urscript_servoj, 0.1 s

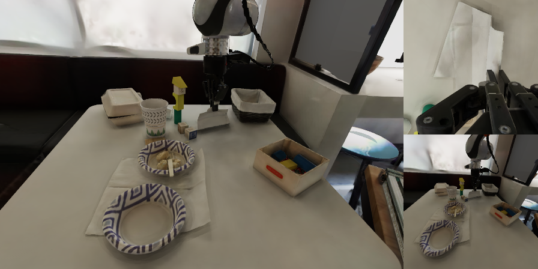R joints -12 36 -7 -98 9 126 -82, 610 -180 89, -12 9 -99, -85 51 15, 9. Camera 322 419 366, 42 -75 -51, -86 -51 6
servoj([-0.2027, 0.6360, -0.1138, -1.7080, 0.1496, 2.2032, -1.4284])
rq_move(229)

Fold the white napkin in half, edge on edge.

servoj([-0.2515, 0.8846, -0.0998, -1.2963, 0.1477, 1.8978, -1.4253])
rq_move(255)
